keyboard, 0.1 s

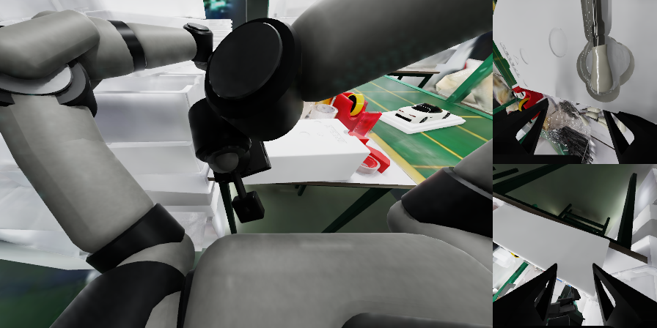R 11 237 230, 35 76 55, -90 44 -3, 57. L 60 213 409, 53 85 -4, -83 53 16, 89. Base. Camera 325, -1 71 70, 100 1 0

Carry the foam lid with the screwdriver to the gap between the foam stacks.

R> w2 L> a2 r1 w1 q1
